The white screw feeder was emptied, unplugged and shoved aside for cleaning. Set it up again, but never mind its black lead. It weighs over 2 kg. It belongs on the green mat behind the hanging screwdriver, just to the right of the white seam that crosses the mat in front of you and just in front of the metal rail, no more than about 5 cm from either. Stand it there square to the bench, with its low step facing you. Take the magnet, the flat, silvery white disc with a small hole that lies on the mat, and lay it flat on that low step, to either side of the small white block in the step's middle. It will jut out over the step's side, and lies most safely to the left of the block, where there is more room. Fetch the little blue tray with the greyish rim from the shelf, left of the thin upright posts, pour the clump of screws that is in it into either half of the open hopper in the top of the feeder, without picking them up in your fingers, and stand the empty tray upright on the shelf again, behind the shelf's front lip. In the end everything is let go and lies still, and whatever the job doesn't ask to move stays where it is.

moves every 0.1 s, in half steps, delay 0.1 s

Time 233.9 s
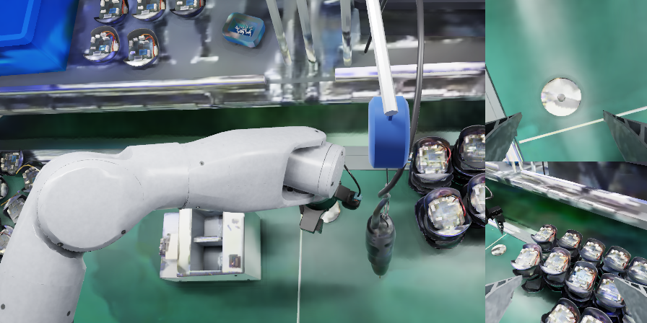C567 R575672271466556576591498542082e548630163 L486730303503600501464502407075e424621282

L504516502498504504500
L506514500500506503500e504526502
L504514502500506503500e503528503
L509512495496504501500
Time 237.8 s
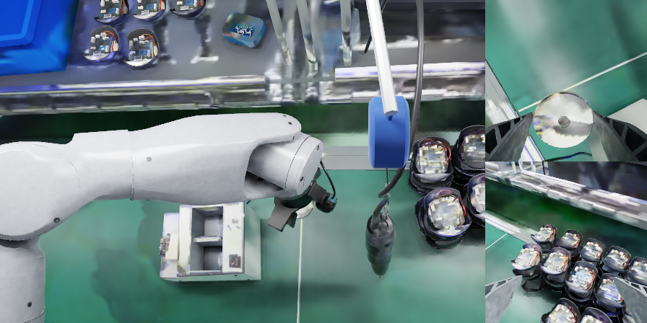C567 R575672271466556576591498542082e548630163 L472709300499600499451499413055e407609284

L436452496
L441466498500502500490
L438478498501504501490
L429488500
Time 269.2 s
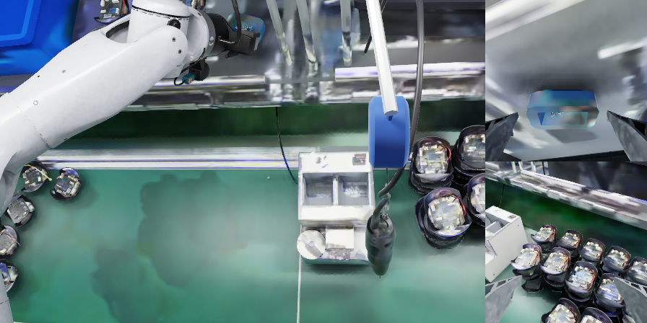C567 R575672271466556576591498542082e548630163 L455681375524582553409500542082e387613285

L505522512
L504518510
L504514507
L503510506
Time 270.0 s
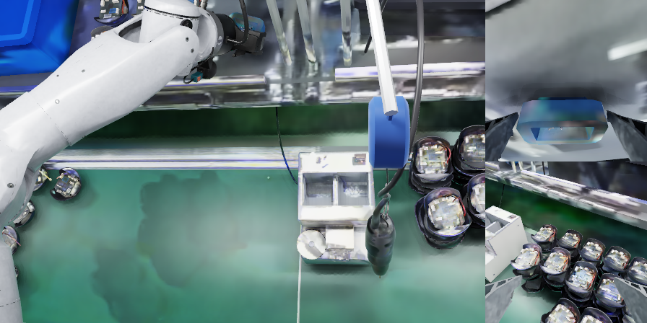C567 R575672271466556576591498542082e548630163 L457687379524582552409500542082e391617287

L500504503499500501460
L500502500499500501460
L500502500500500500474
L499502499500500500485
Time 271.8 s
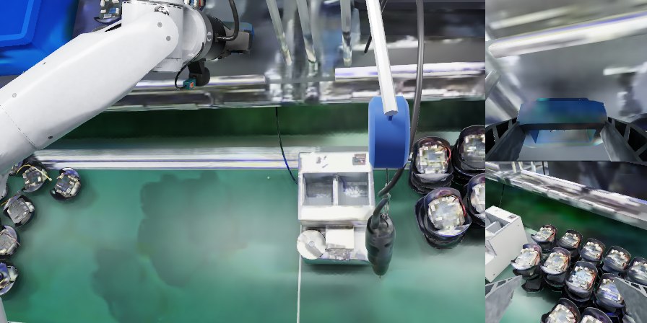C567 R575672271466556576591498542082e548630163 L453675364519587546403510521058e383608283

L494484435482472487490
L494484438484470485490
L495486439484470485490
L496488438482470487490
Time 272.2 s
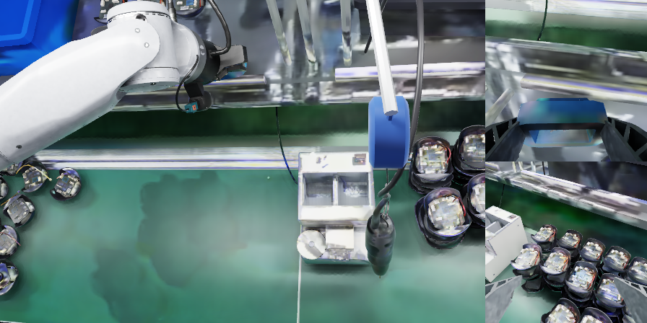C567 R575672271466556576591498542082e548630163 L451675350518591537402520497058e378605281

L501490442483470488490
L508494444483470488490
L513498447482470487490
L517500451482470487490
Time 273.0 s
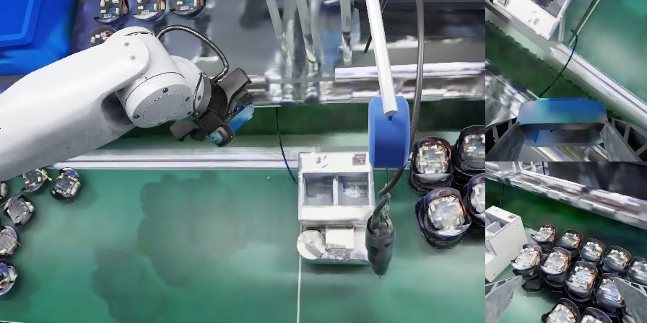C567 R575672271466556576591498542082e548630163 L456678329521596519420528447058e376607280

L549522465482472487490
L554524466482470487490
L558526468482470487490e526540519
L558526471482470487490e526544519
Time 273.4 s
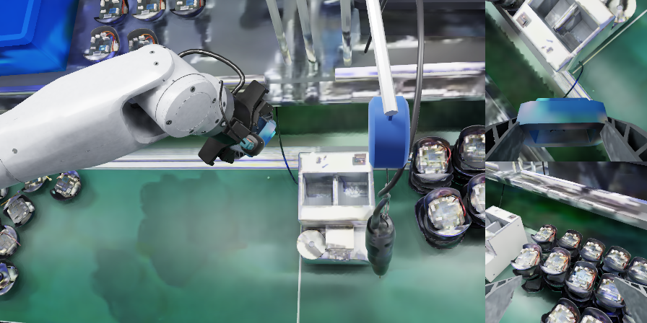C567 R575672271466556576591498542082e548630163 L466684321525596512437526427058e379612283

L561528468479470487490
L559528469481470488490
L559528469482470487490
L558528468482470487490
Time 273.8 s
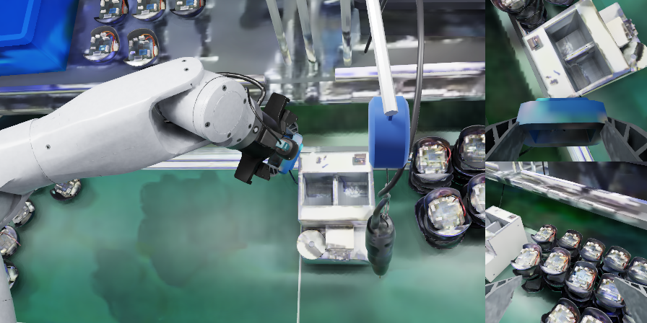C567 R575672271466556576591498542082e548630163 L477690315532595505458519411058e384621286

L556528469479468487490
L559526469479468487490
L553524472482472487490
L546520473485478490490
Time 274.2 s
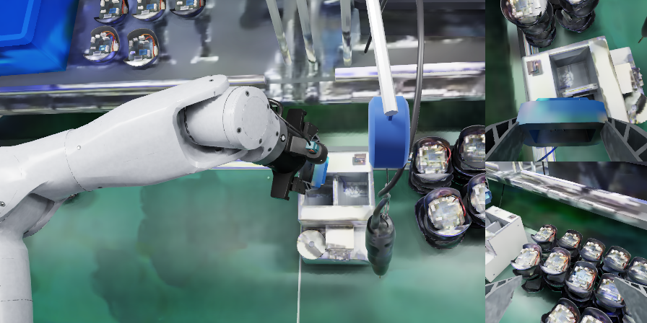C567 R575672271466556576591498542082e548630163 L486696310538592501478510403058e387631288

L538516479486480491490e514526500
L533512483489484485490e501520499
L520512492495488486490
L516510491493490487490
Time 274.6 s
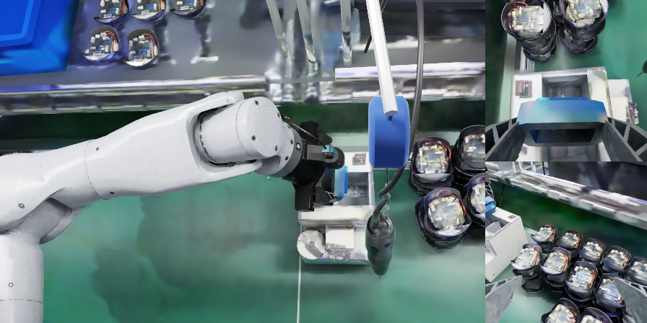C567 R575672271466556576591498542082e548630163 L494700305547588499492503400058e388639288

L512502495495494491490
L504500499496498479490e468502495
L501496504497498465490e441508487
L487506509498496466490
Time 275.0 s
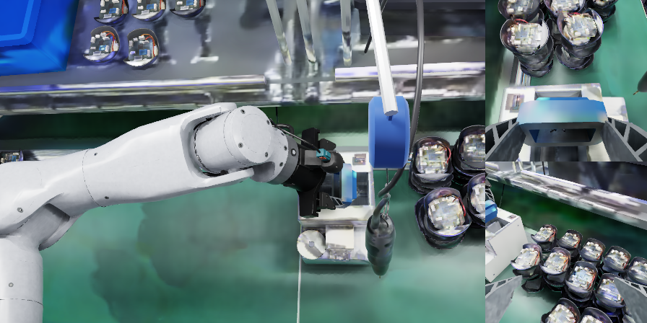C567 R575672271466556576591498542082e548630163 L496700304562579497494500400058e383644286

L490506504497498465490
L491502503498498463490
L491500505497498462490
L493500504497498462490
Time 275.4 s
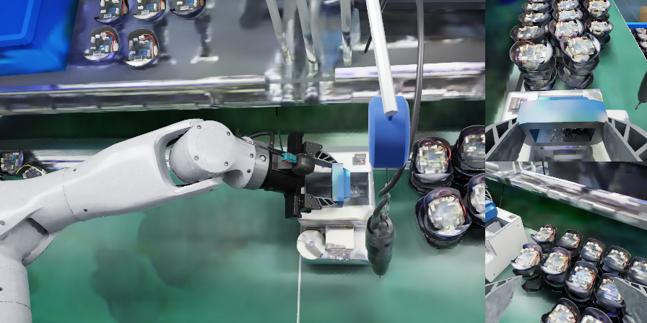C567 R575672271466556576591498542082e548630163 L496700304581558496494501400058e371652281

L491502505497498465490
L491500505497498465490
L491500508497496462490
L490500510497496462490
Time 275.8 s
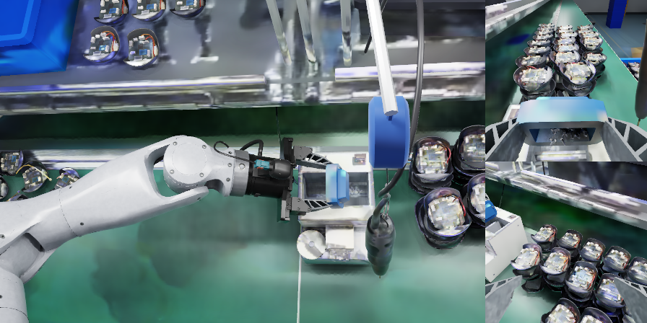C567 R575672271466556576591498542082e548630163 L495699303594532495494501400058e366660275

L490502510497498465490
L494502508498498480490
L498504507
L501494507
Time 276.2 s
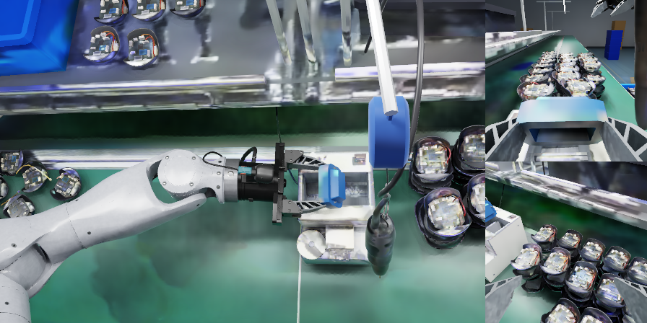C567 R575672271466556576591498542082e548630163 L493700304598517495495500400058e364665271

L501494507
L501496507
L501498504
hold
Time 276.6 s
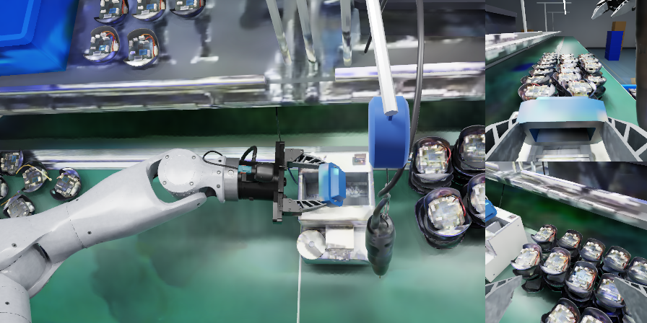C567 R575672271466556576591498542082e548630163 L493700304598517495495500400058e364665272

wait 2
L493478504514508509490
L484456507526516516490
L477444513532518517490
L474450516531518518490
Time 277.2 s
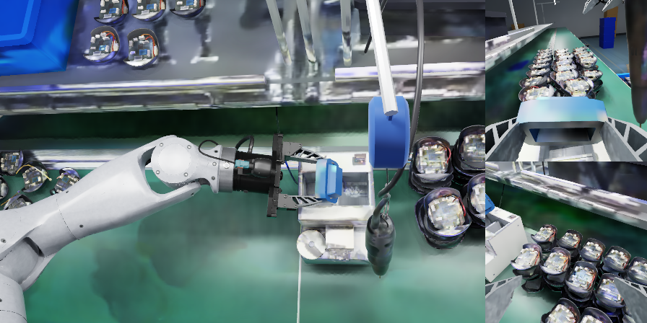C567 R575672271466556576591498542082e548630163 L491693305596527489485514402058e363658274

L470458520531518518490
L467462526532518517490
L461470534532516519490
L458474537532516519490
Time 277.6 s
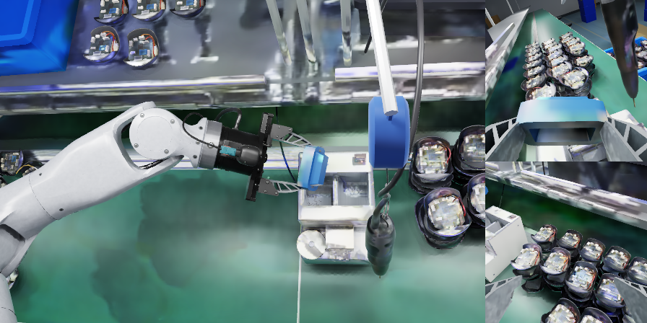C567 R575672271466556576591498542082e548630163 L484686310589542484469532410058e362648277

L456476535531518518490
L455478537531518518490
L456476538532516519490
L458476537531516518490
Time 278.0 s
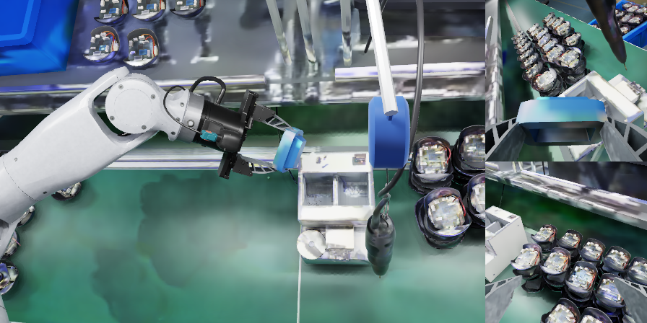C567 R575672271466556576591498542082e548630163 L475681316580557484453545424058e362639279

L459476535531518518490e505472506
L458478537529518519490
L463472537531518518490
L462474538532518517490
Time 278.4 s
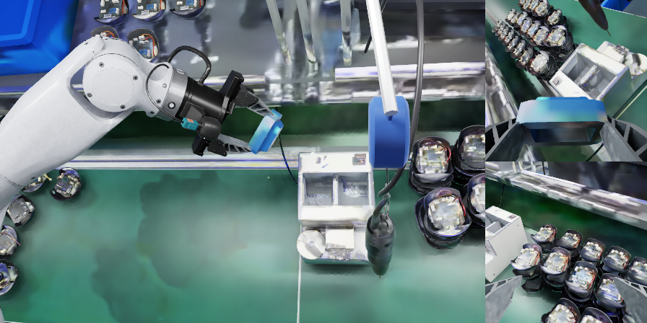C567 R575672271466556576591498542082e548630163 L466676324570571488437552443058e364633280

L466480537531518518490
L467486541529516519490
L473488542529518519490
L474490546531518518490
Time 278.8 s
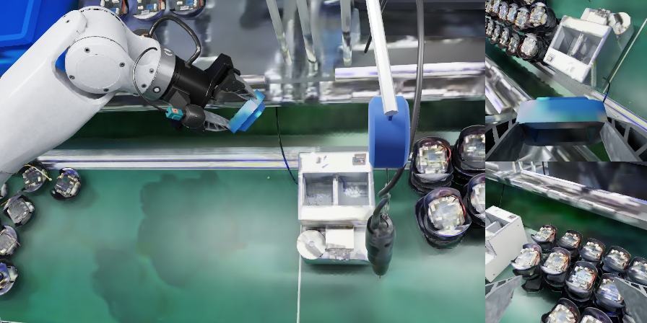C567 R575672271466556576591498542082e548630163 L460673332558581496423554464058e366627281

L480492546531518518490
L481496547529518519490
L487498550529518519490
L488500552529516519490
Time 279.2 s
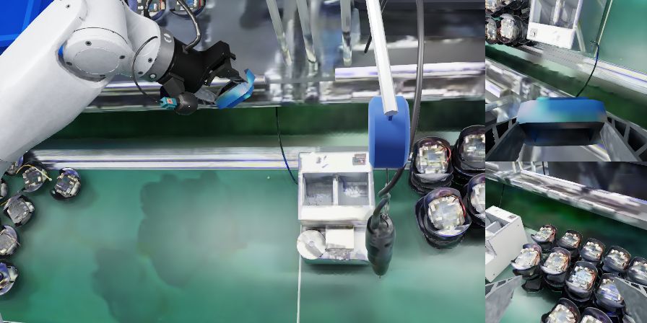C567 R575672271466556576591498542082e548630163 L456672341549587506414549485058e370623283

L495504554529516519490
L498506554529518519490
L501508554529518519490
L501508557531518518490
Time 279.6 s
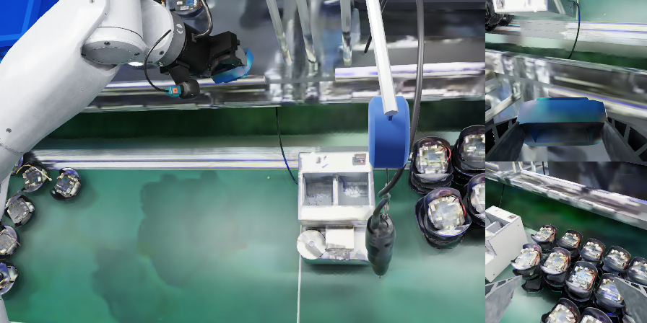C567 R575672271466556576591498542082e548630163 L455672352538590521408538506058e375621284

L501510557528518518490
L500512555528518518490
L502512555529518519490
L501514554528518518490
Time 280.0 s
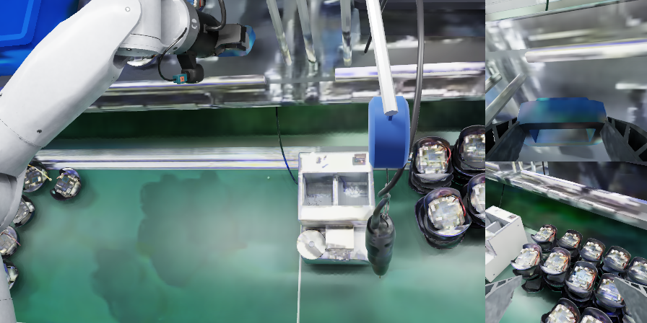C567 R575672271466556576591498542082e548630163 L455673366529588539406519528058e381622286

L501516551528518518490
L498522548528518521490
L502532534518512513490e520496504
L502540523507504507490e518496502
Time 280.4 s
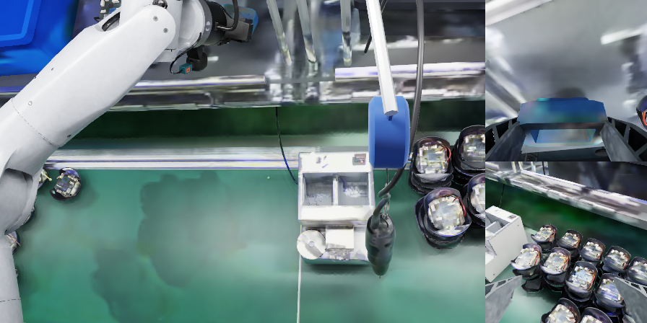C567 R575672271466556576591498542082e548630163 L457677376526582551409503541058e385623287

L492524518504500507490
L500522508
L500526506
L500528503
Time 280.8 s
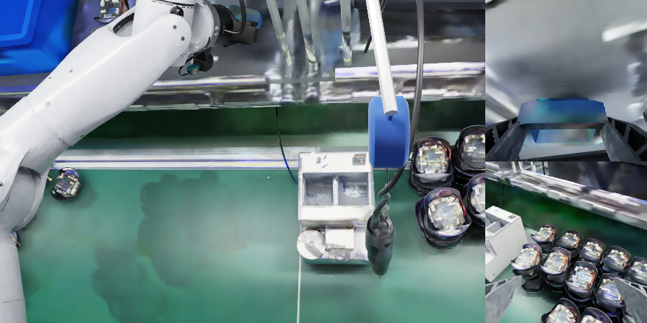C567 R575672271466556576591498542082e548630163 L457682378524582552409500541058e388623287

L497522503e504494499
L497518503e504490499
L496514504
L500510503
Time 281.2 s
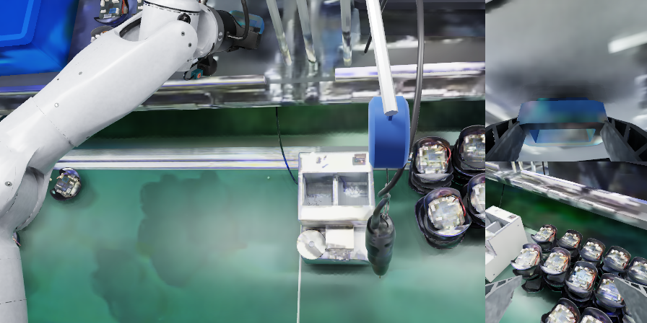C567 R575672271466556576591498542082e548630163 L457685379523582552409500541058e389623288

L499512501
L496514501
L496512501
L497508500500500500526
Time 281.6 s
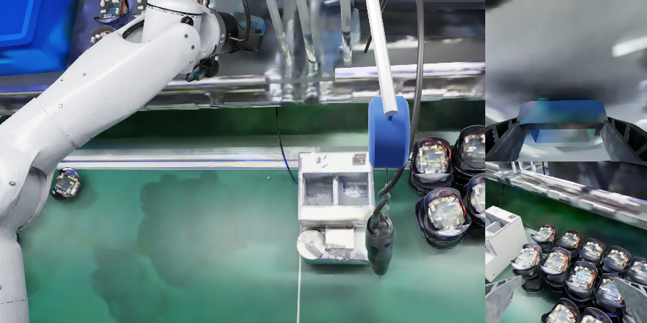C567 R575672271466556576591498542082e548630163 L457687379524582552409500541058e389624288

L497504500500500500526
L496504501500500500518e501490499
L496504501e501490499
L496500501
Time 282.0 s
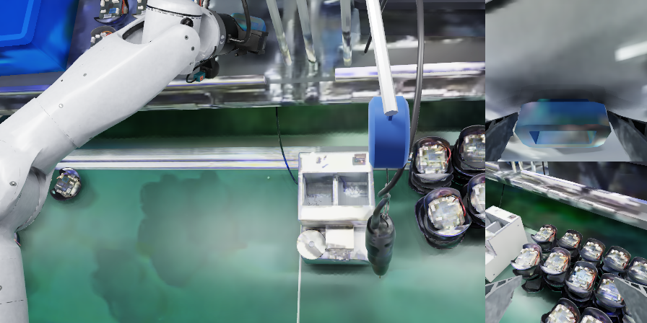C567 R575672271466556576591498542082e548630163 L457687379524582552409500541082e389623288

hold
hold
hold
hold
hold
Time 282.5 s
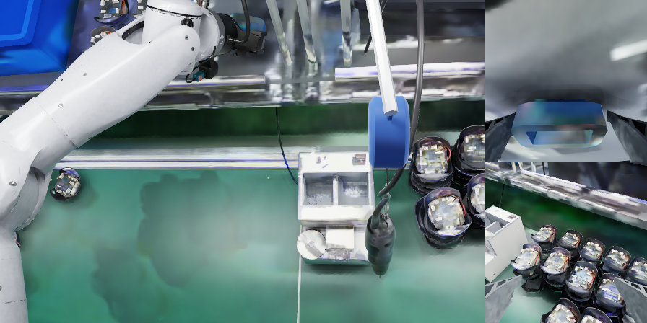C567 R575672271466556576591498542082e548630163 L456687379524582552409500541082e389623287

hold
hold
L491468478
L480434458
L475412455
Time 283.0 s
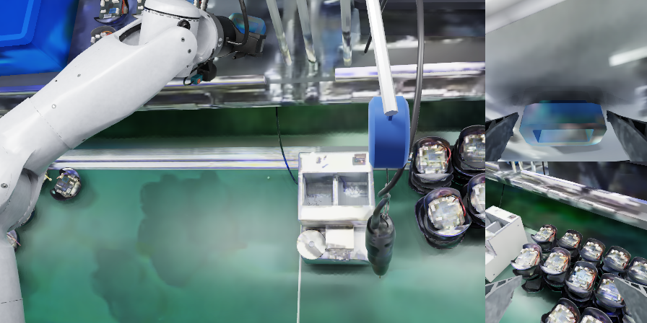C567 R575672271466556576591498542082e548630163 L456684375523582552409500541082e386621287

L476412454
L485448473
L495480494
hold
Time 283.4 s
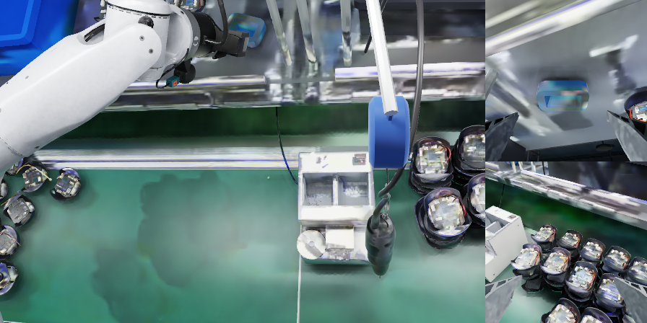C567 R575672271466556576591498542082e548630163 L452671368524582552409500542082e378613283

hold
hold
hold
hold
hold
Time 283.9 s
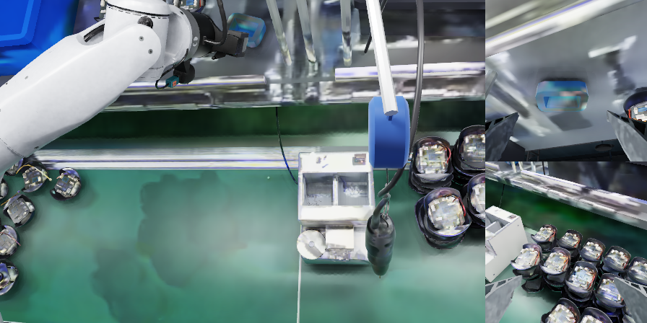C567 R575672271466556576591498542082e548630163 L452671368524582552409500541082e377613283

hold
hold
hold
hold
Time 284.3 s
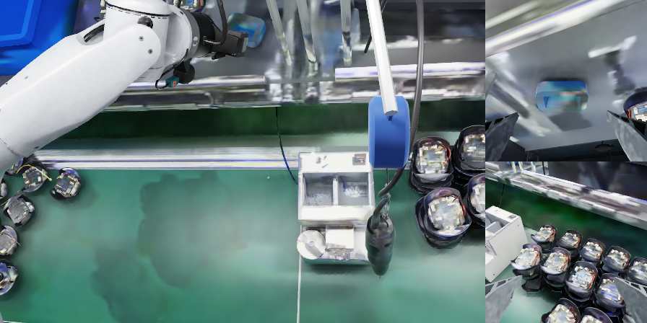C567 R575672271466556576591498542082e548630163 L452671368524582552409500541082e377614283

hold
hold
hold
hold
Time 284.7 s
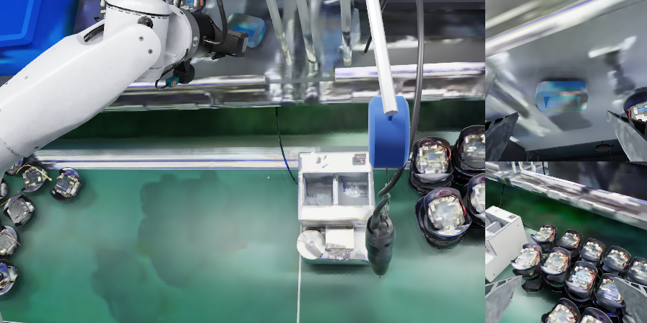C567 R575672271466556576591498542082e548630163 L452671368524582552409500541082e377614283

hold
hold
hold
hold
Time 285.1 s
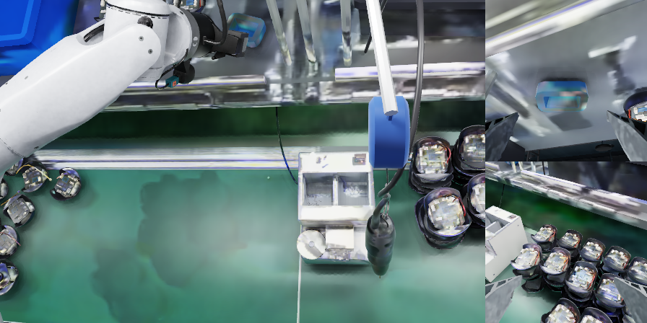C567 R575672271466556576591498542082e548630163 L452671368524582552409500541082e377614283

done
